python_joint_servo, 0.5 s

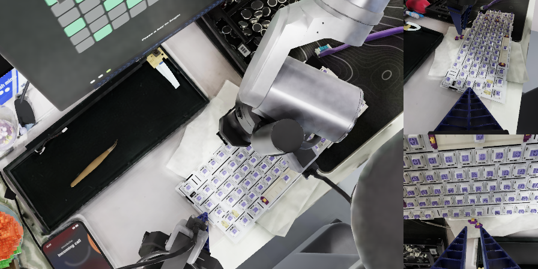R joints -96 -39 115 -119 -52 54 -154, 285 -82 34, 13 1 -99, -7 100 0, 23. L joints -4 63 -60 -122 8 10 74, 198 61 38, 35 -75 -56, -90 -43 0, 0. Camera 165 91 861, 16 -13 -98, -62 -78 0
right.servo_j([-1.678, -0.674, 2.014, -2.078, -0.901, 0.950, -2.693])
right.gripper.move(0.023)
left.servo_j([-0.069, 1.104, -1.046, -2.137, 0.148, 0.170, 1.299])
left.gripper.move(0.000)

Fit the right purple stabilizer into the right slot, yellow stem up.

right.servo_j([-1.675, -0.650, 2.050, -2.045, -0.868, 0.915, -2.694])
right.gripper.move(0.022)
